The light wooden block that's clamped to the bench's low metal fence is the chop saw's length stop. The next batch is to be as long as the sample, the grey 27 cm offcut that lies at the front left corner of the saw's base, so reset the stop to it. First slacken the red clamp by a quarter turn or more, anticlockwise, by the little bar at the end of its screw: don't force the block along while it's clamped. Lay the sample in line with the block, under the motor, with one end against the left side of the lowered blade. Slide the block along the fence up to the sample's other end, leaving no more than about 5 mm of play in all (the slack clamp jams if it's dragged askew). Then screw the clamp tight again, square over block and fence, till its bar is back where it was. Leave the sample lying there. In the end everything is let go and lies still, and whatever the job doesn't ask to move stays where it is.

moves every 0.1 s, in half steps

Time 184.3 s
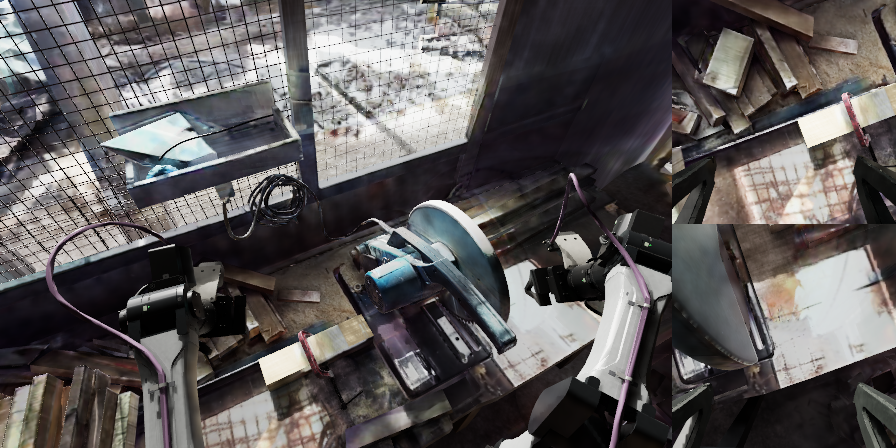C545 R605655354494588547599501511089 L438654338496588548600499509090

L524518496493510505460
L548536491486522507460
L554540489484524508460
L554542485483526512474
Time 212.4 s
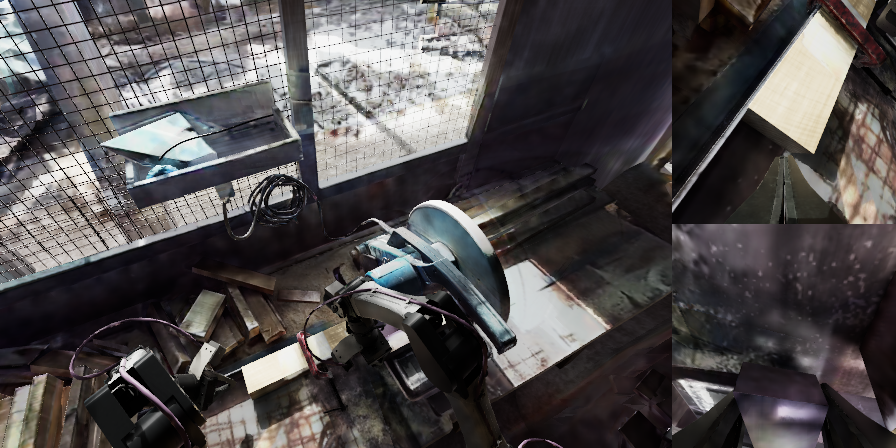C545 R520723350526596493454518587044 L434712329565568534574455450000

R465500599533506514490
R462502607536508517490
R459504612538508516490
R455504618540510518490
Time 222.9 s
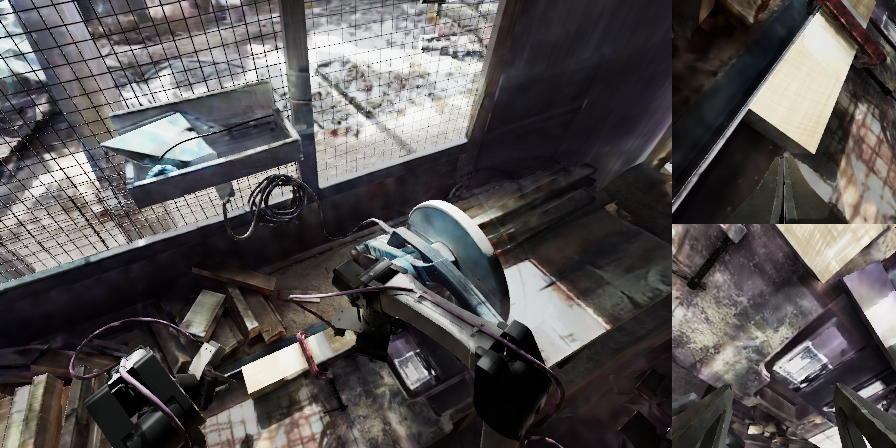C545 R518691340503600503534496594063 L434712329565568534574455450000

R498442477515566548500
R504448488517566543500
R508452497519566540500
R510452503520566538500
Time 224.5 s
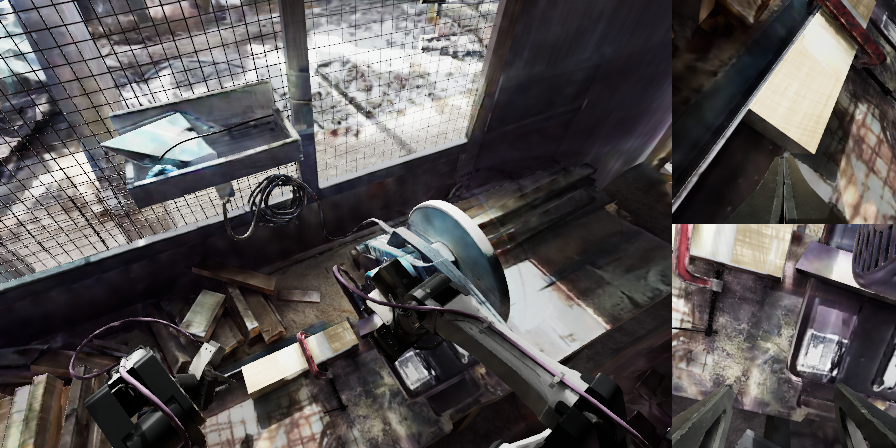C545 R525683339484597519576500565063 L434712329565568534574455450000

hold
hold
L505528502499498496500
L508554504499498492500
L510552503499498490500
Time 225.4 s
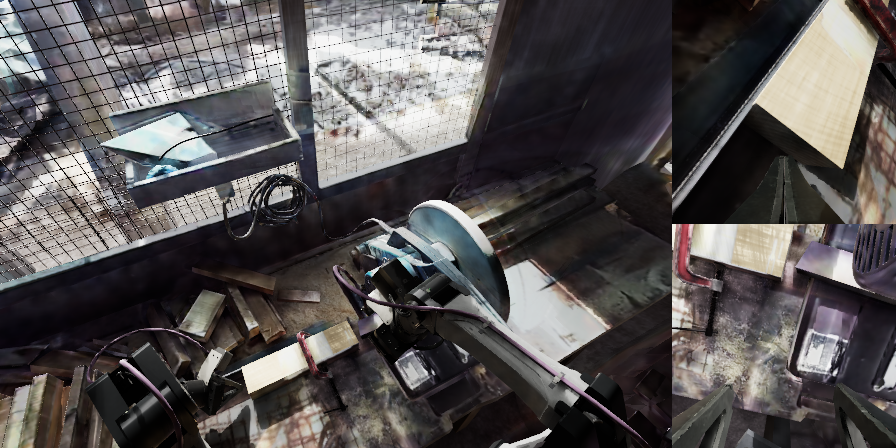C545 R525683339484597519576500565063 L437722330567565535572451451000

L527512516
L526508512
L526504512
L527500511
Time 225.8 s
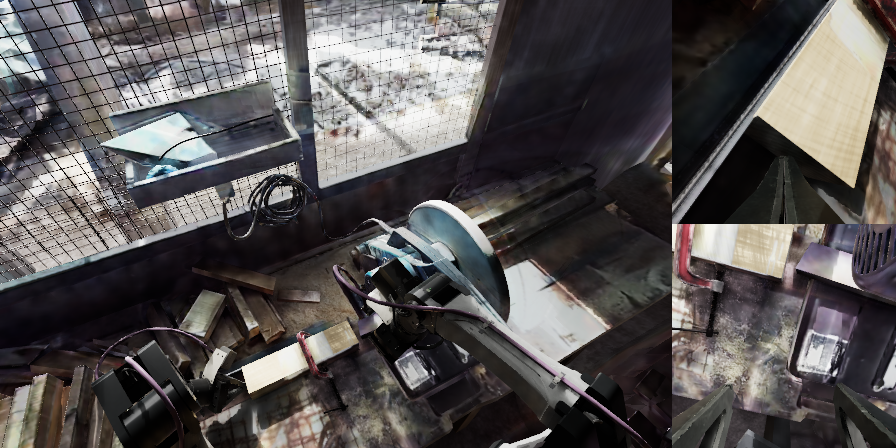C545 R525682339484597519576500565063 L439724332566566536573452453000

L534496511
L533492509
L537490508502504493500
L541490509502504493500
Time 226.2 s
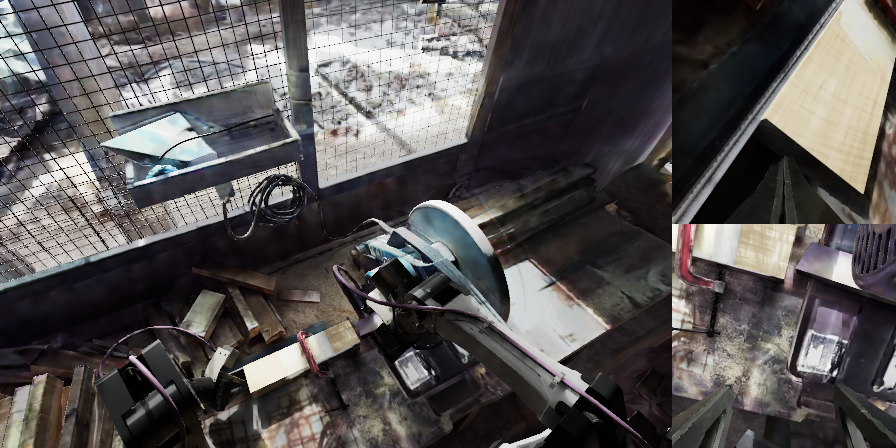C545 R525682339484597519576500565063 L439725333565567536575453453000

L544490510502502493500
L546488509504502492500
L538488506503502490500
L535486502502502489500
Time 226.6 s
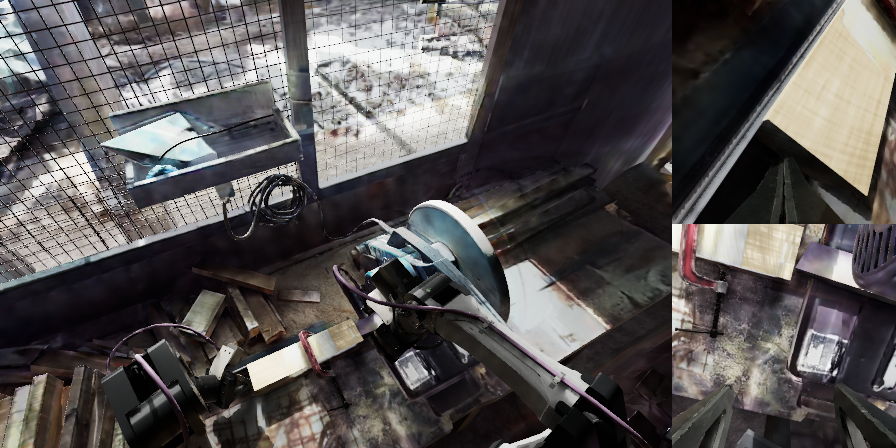C545 R525682339484597519576500565063 L441725334564568535575453453000

L532486501502502489500
L532486501503502490500
L530486502503502490500
L530486502503502490500
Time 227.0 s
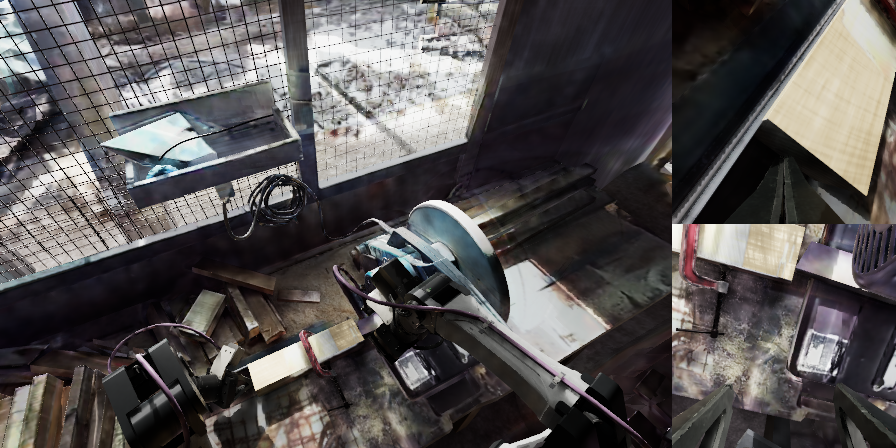C545 R525682339484597519576500565063 L442725334564568535575453453000

L528486501503502490500
L525486499501502491500
L525486499500502489500
L525486499500504489500
L525486499503504490500
L525486499502504489500
L525486499500502489500
L525486499500504489500
L525486499500504489500
L525486499500504489500
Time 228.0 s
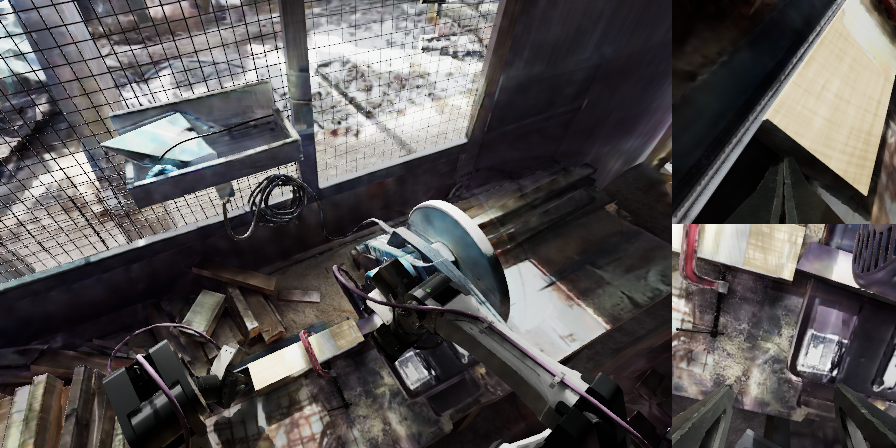C545 R525682339484597519576500565063 L442725334564568536575453454000

R522468490508506506527 L505466485500504489500
R545436478515510512527 L484444472500504489500
R564408466521514516514 L506416457500502489500
R576404462521518516500 L526400448
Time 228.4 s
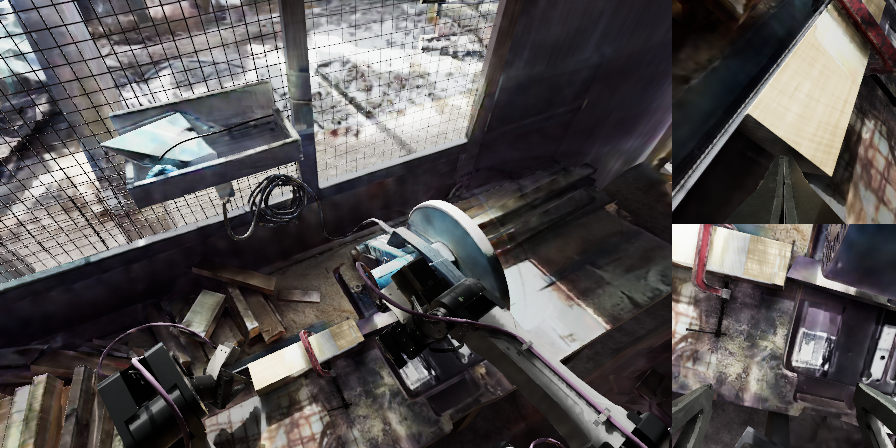C545 R531671336478593530579499561089 L442717332568564536572450452000

R576412464517518513500 L565400445
R576420469515518512500 L591412446
R572432475510516509500 L588446454500506500525
R564442477507514508500 L566470466503508503525
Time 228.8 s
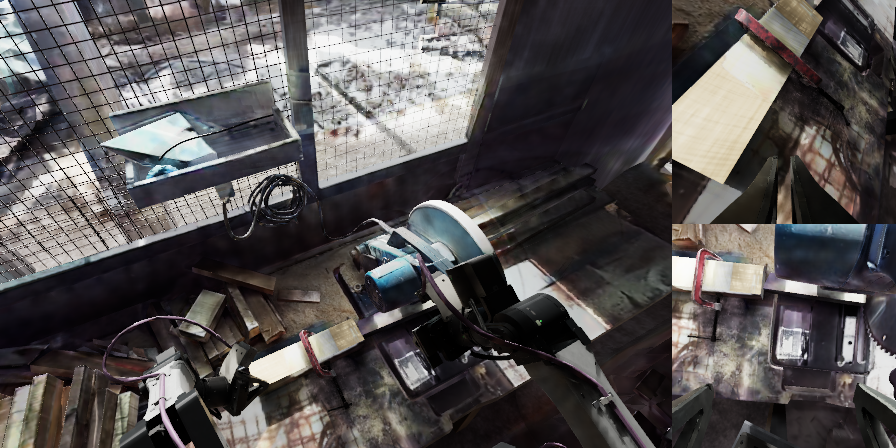C545 R543657332476587543586498552089 L455704325569563536571454446008

R553454481504510505500 L541488477506508504517
R551458482502508506500 L532498482512510509500
R552454484503508508500 L529502485519514510500
R548454485505506507500 L526504489524516513500
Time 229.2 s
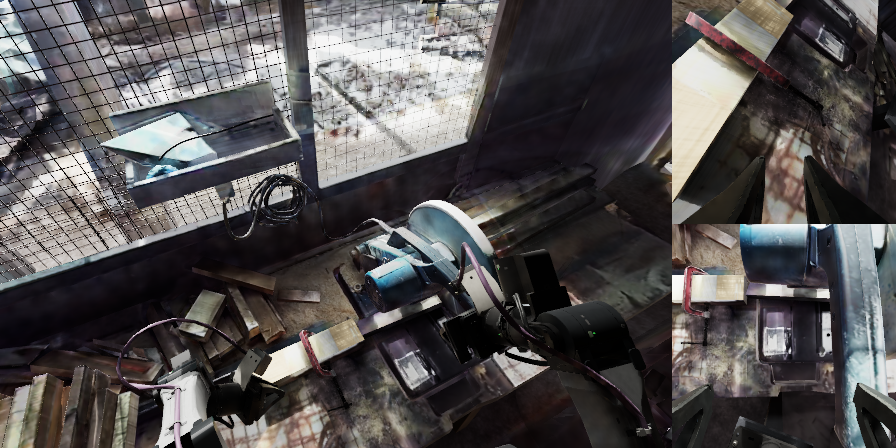C545 R555646330479583552591497541089 L465702320572561534566456439024

R523474488502500506500 L529506492531520515500
R500494489498492505500 L535506492538526518500
R490508495493492505500 L540508492543528519500
R488508502495494504500 L540506494545528520500
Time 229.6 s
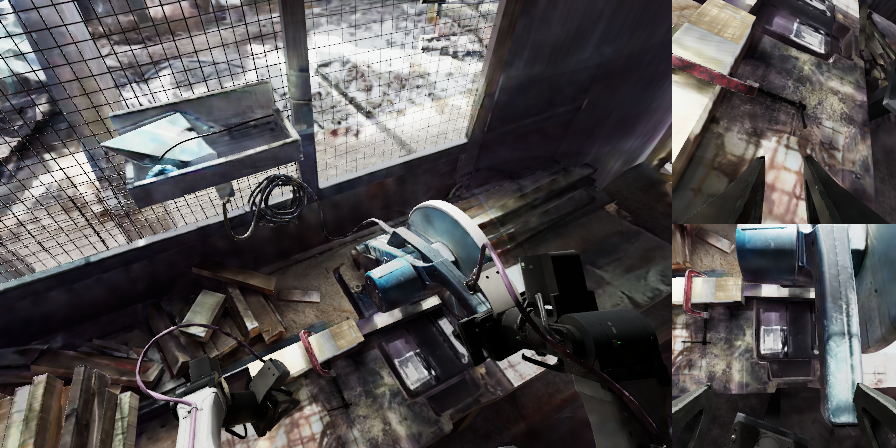C545 R558643327478582553591497541089 L474702316575558532557469424024

R492506507496496506500 L540508499547528519500
R493504509498498505500 L540508500549528519500
R494504508 L539512509542522517500
R496504506 L535514515535512515500
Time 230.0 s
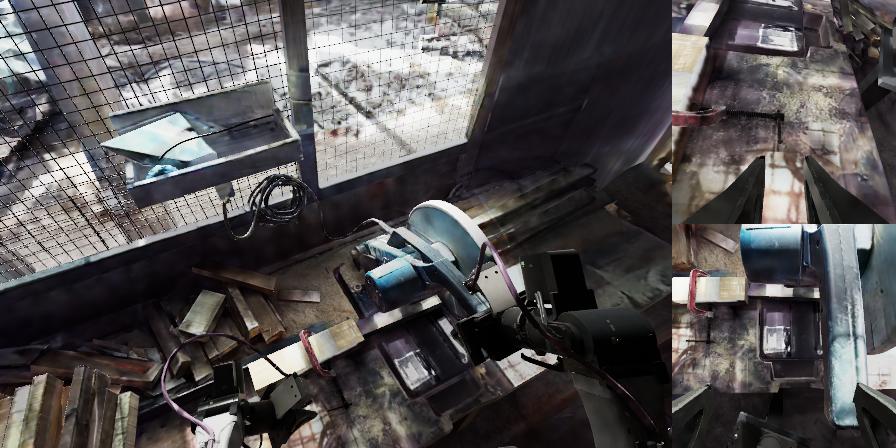C545 R557643328476582551591499543089 L484704312578556529542488410024

R498502505 L526512525526504512500
R499502504 L514512533519494512500
R499502504 L504514541515488512500
R499502504 L500516540511486513500
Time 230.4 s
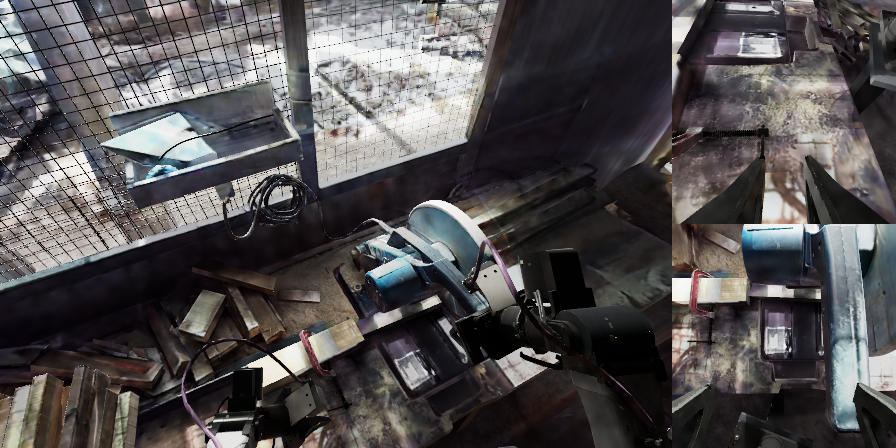C545 R557643328476582551590500543089 L490706310580554526536492407024

R501504502 L495514540511484513500
R501504502 L494510543511484513500
L493510541513484512500
L493510541512484511500
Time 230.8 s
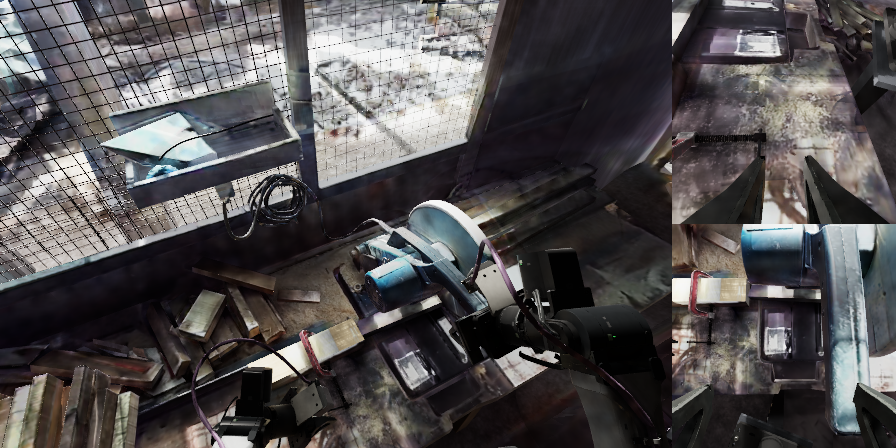C545 R557643328476582551590500543089 L493708311579555526537491407024

L493510539512486511500
L489506540514486510500
L484502540514486510500
L482502538512486511500
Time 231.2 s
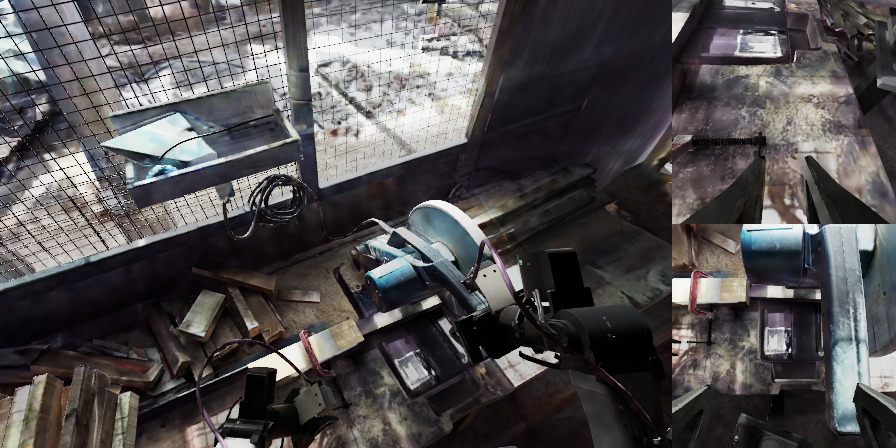C545 R557643328476582551590500543089 L494709311579555527537492408024

L482502534512486511500
L482502534512486511500
L482502534512488511500
L485500529512490511500
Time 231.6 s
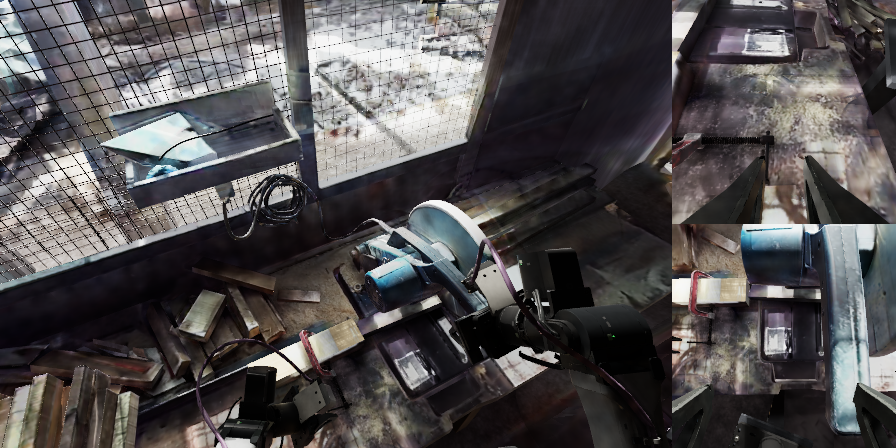C545 R557643328476582551590500543089 L493709313577556530540495408024

L488500521509492507500
L492500513506494504500
L496498508
hold
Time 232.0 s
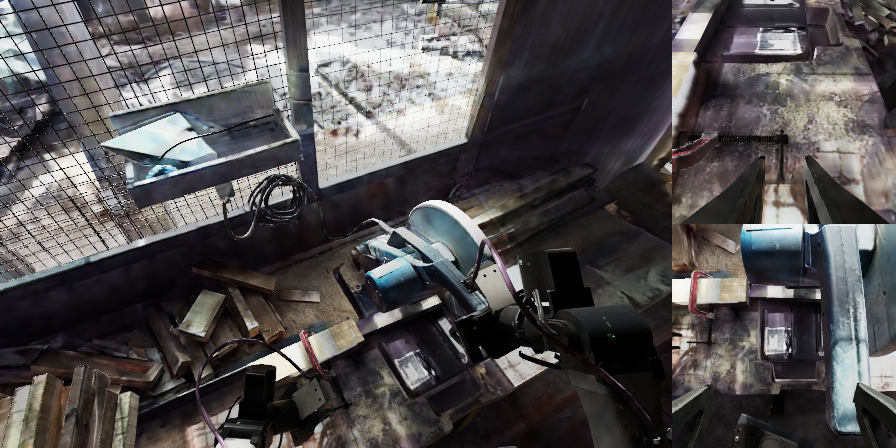C545 R557643328476582551591500543089 L492709316575557535543499410024

hold
hold
hold
L500518500
L501534502
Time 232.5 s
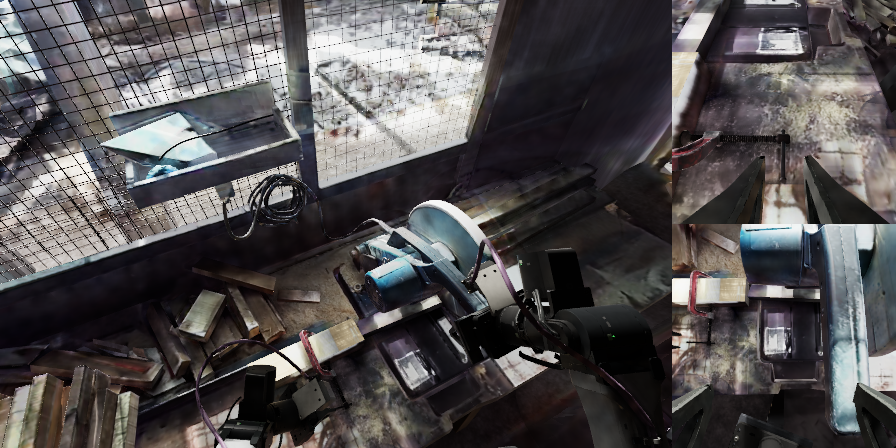C545 R557643328476582551591500542089 L492710316575557535543499410024

L501546504499502498500
L501546510
L503528514509502495500
L504512518513502495500
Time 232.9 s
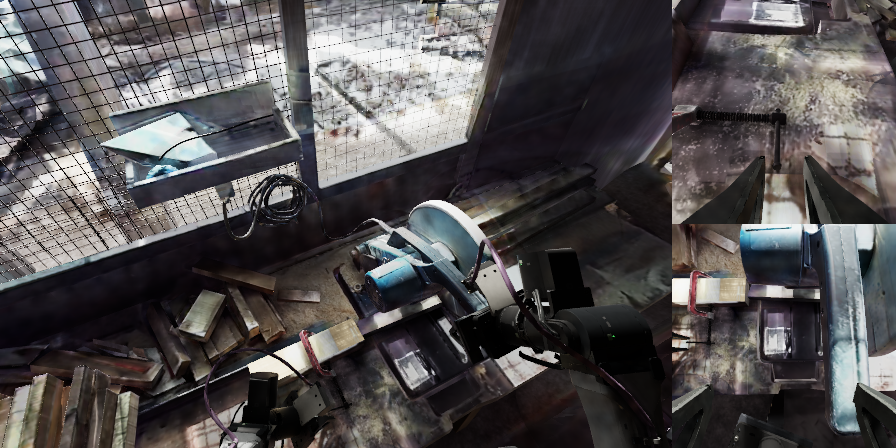C545 R557643328476582551591500542089 L491719315574559533544494410024

L505496515515504495500
L507490513511504496500
L506490506507504495495
L506494500503504497495
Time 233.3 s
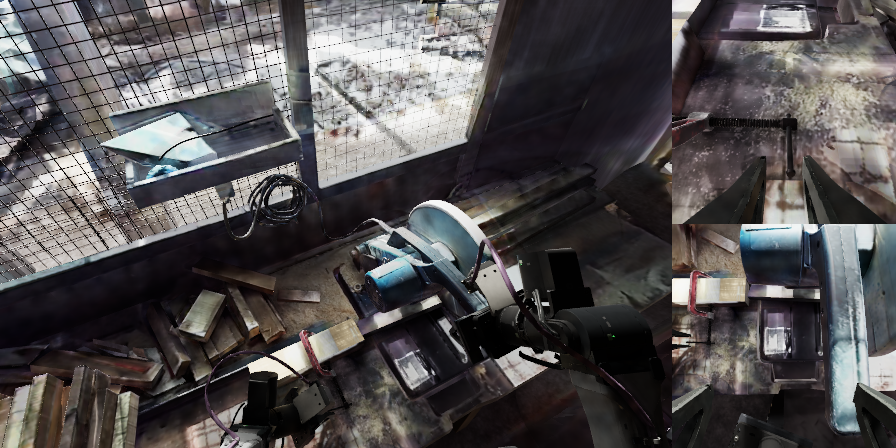C545 R557643328476582551591500542089 L491719317574557536544499410022

L507496495501504497495
L507498495501504496495
L507498495499504496495
L505498496499504498495
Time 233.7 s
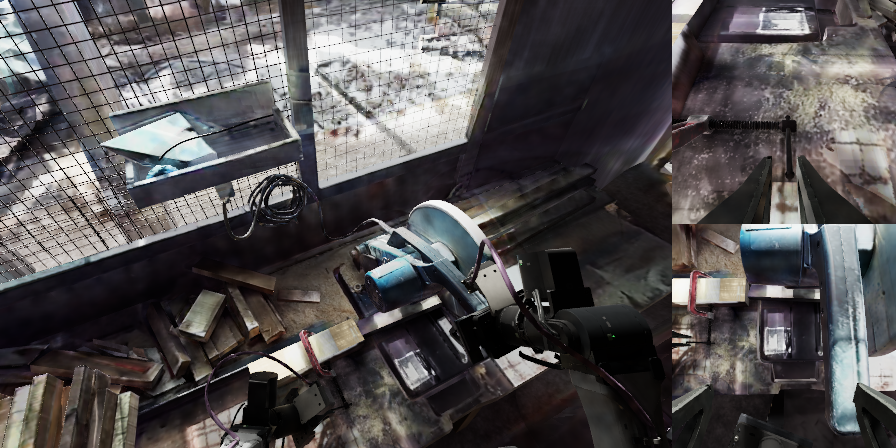C545 R557643328476582551591500542089 L492719317575556536544499410014

L503498497499504498495
L502498499500502500495
L502500499500502500495
L500500500500500500495
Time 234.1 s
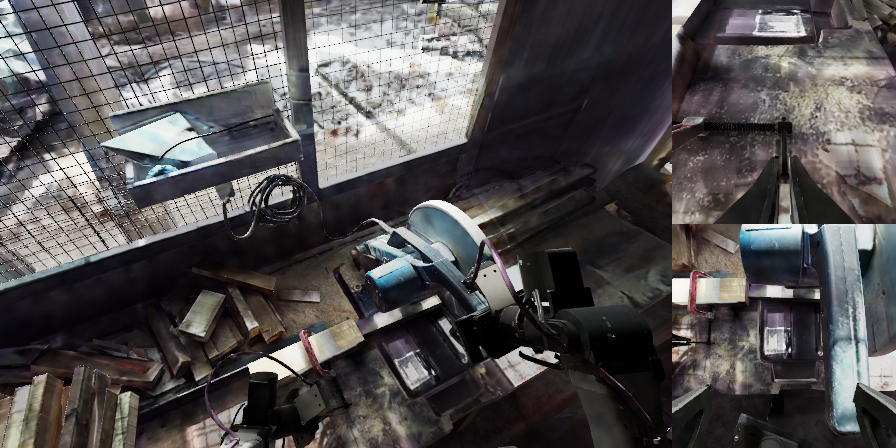C545 R557643328476582551591500542089 L492718316576555535543498410005

L499500503501500502495
L499500503
hold
L497500503
L499500503501500502509
L499494504493500515500
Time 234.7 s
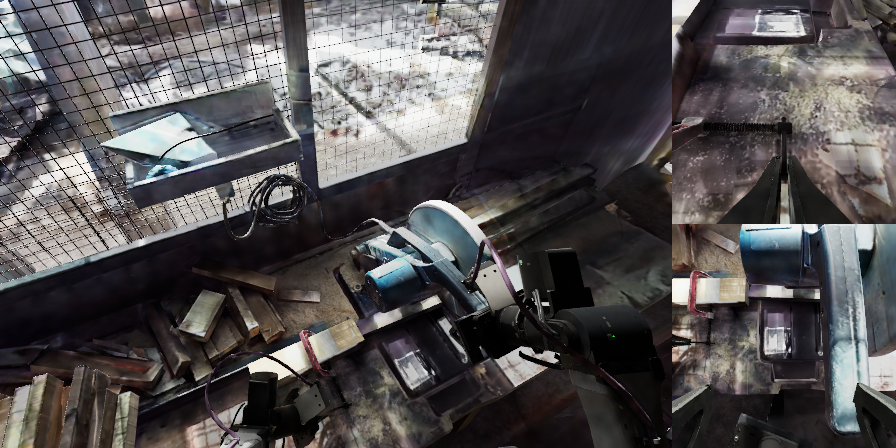C545 R557643328476582551591500542089 L492718316576556534542498409004

L503488503487500528500
L504484505481498541500
L501484502478496546500
L498488501476492547500
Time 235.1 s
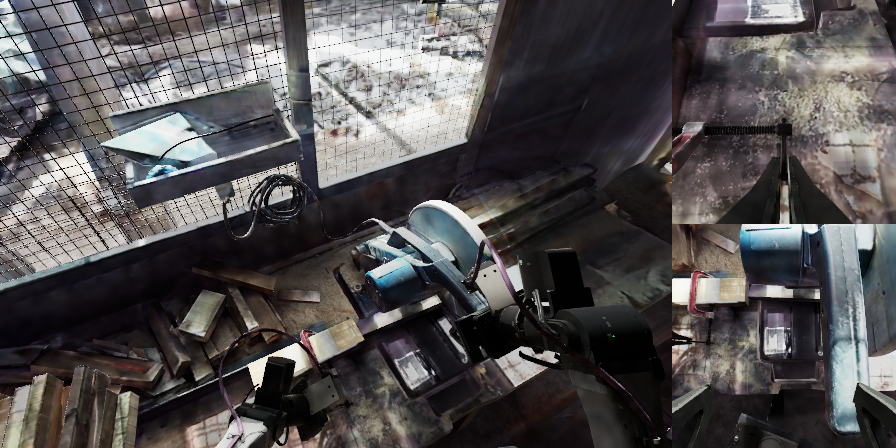C545 R557643328476582551591500542089 L494715317564571528539500408004

L496490501475492549500
L496492501475490549500
L497494503473490550500
L497494503475490549500
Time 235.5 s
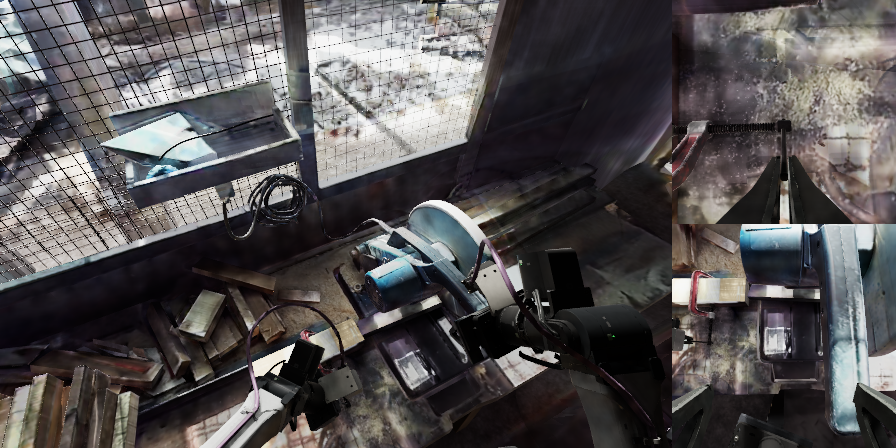C545 R557643328476582551591500542089 L496712318545588518538500408004

L497496503477490549500
L498498505477490549500
L498500505479488548500
L498500505479488548500
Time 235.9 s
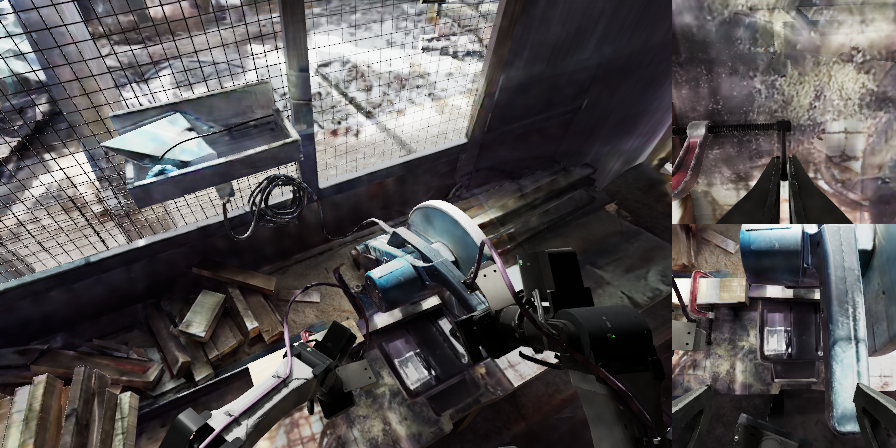C545 R557643328476582551591500542089 L499711320523597508538498408004

L498500505481488547500
L498500505482490545500
L498500505484490544500
L498502505486492539500
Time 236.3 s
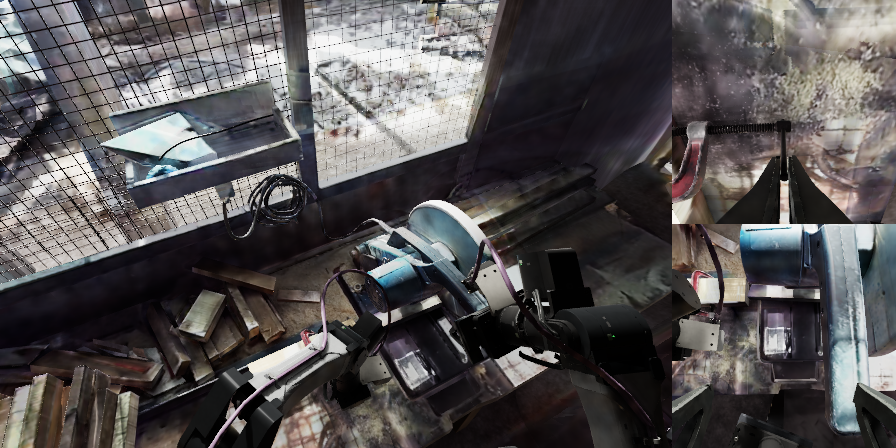C545 R557643328476582551591500542089 L502711321503600498539497408004

L498502507489492536500
L500504506492492531500
L504504511494494525500
L507508513498494518500
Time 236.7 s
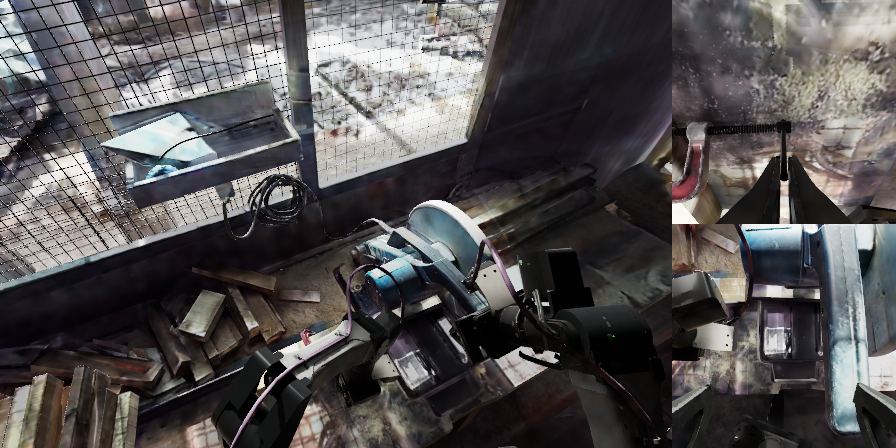C545 R557643328476582551591500542089 L504712322490599493540497408004

L509508514501494515500
L514510516503494509500
L519512519503494508500
L519516519503494503500
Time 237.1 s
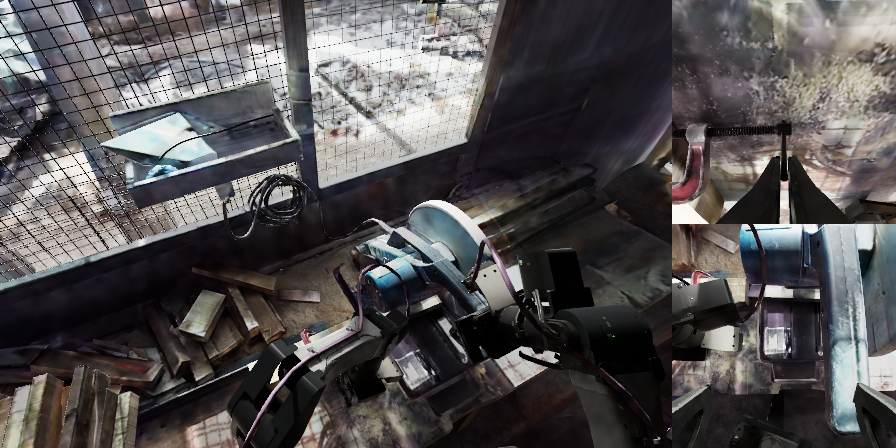C545 R557643328476582551591500542089 L505713322483598490540497409004

L521518518504494501500
L519520519506494500500
L521522518504496501500
L522526520504496501500
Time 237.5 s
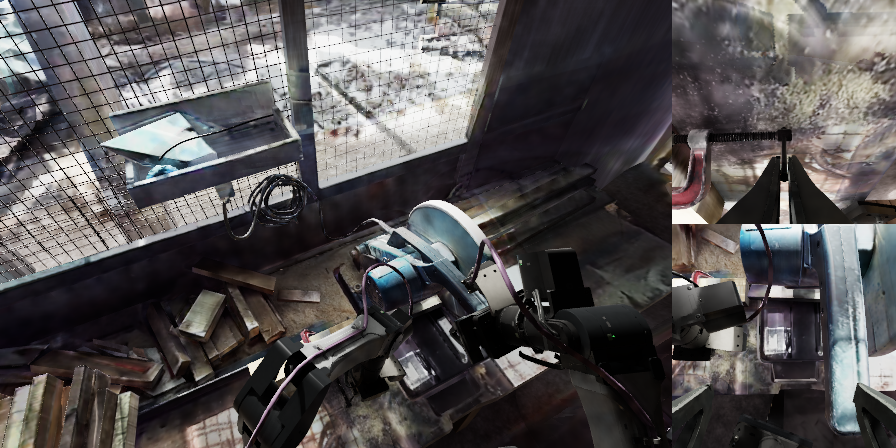C545 R557643328476582551591500542089 L506713323482598490541498409004

L521526518504496499500
L516524515506494498500
L511522513506494498500
L508520512504494499500
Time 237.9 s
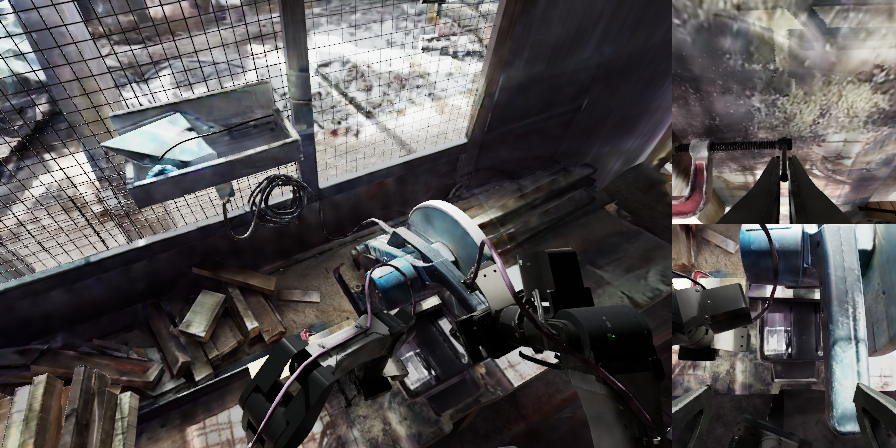C545 R557643328476582551591500542089 L508714324483598490540498409004

L506518511504494501500
L506518511504494501500
L503516509504494501500
L503514509
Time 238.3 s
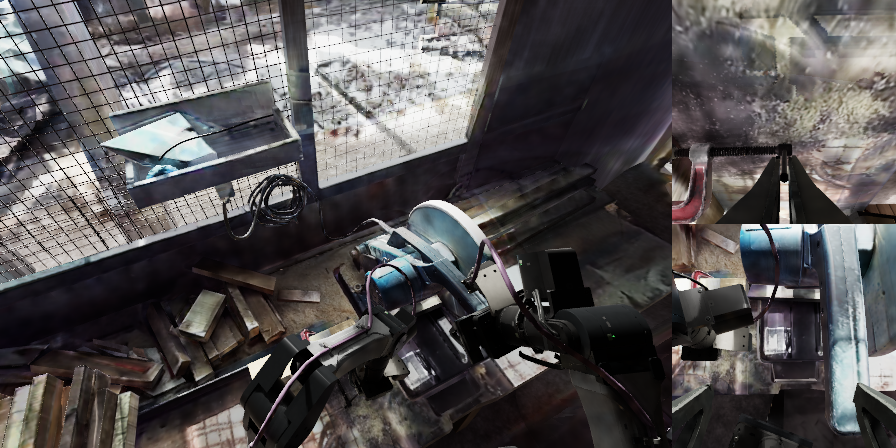C545 R557643328476582551591500542089 L509715324483598491542498409005

L500512506
L499508504
L498504501
L496500499
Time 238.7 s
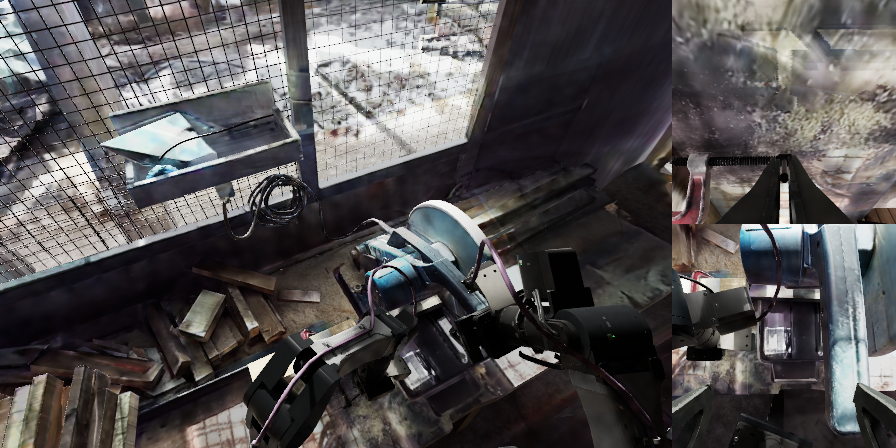C545 R557643328476582551591500542089 L510717325484598491543499410005

L494498500
L493498498
L493498498
L493498498
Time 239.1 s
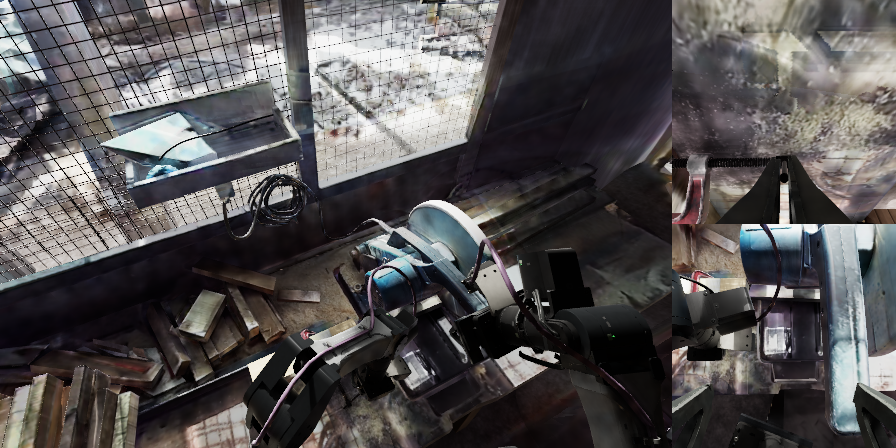C545 R557643328476582551591500542089 L510717325485598491543499410004

L496498499
L496496501
L496496501
L496496501
L499498503
L504498505
L506500506
L512500509
L511500507
L509500507
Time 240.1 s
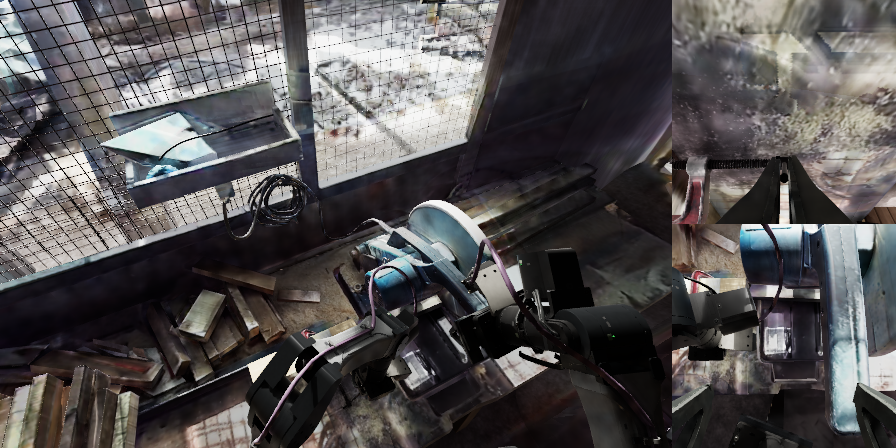C545 R557643328476582551591500542089 L510717325484598491543498410004

L509498507
L509498507
L509498507
L509498507
L509498507
L509498507
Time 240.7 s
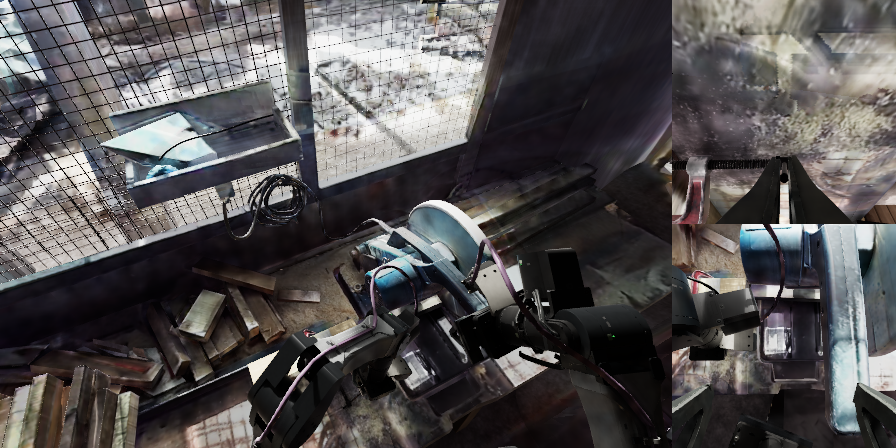C545 R557643328476582551591500542089 L510717325483598490543498410004

L508498506
L506498506
L503500503
L503500503
hold
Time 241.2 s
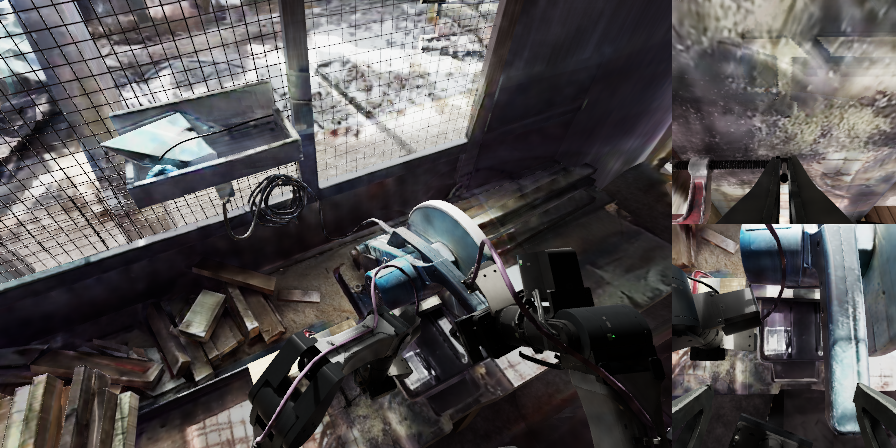C545 R557643328476582551591500542089 L511717325483598491542499409004

L501500502500500500520
L501500502500500500520
L499500496498500501512
L490500484492500503500
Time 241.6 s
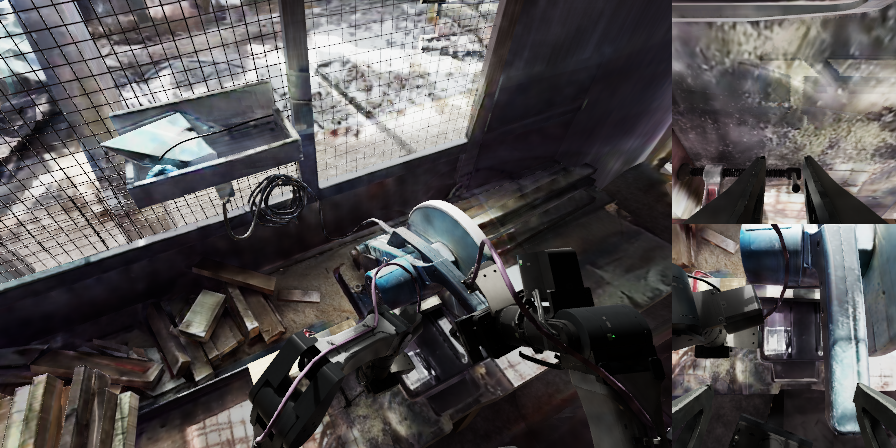C545 R557643328476582551591500542089 L513717328485599495542502409024

L489500481491500503500
L489500481491500503500
L490480482492500503500
L493462486492500503500
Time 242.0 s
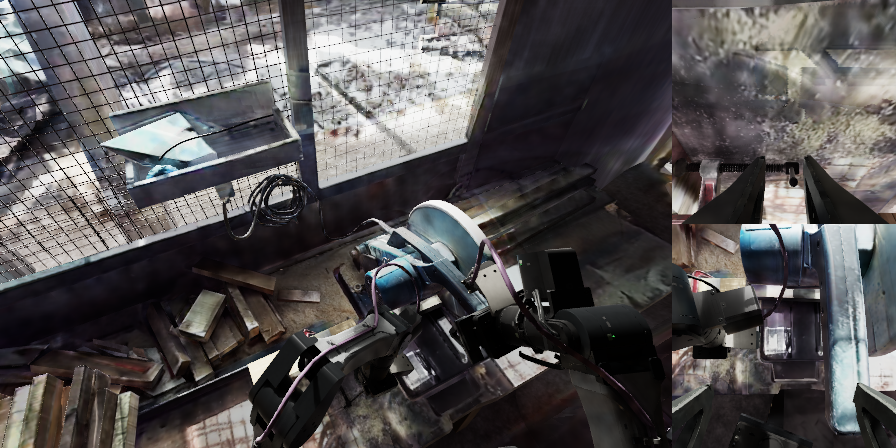C545 R557643328476582551591500542089 L511717327483598493542501409024

L494444489496500501540
L498428494499500498540
L481408490504500488528
L467384484509500478508
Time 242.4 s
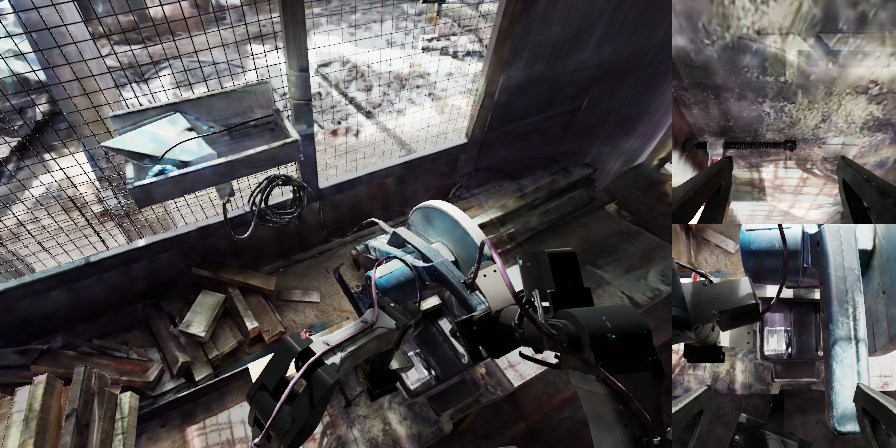C545 R557643328476582551591500542089 L510709327483598493543501410069

L455366482513500470500
L449368476512502468500
L464416477505506479500
L481464477499508490500
